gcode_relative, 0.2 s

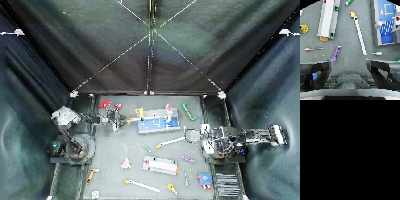R -1 -271 254, 2 29 -96, 100 0 2, 62. L 183 141 73, 11 -95 -31, 99 12 -2, 19. Camera -204 28 1219, 43 -3 -90, -1 -100 3

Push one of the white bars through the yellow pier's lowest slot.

T2 G91 G1 X0.6 Y-5.7 Z-0.1 A0.0 B0.0 C0.0 S0.0
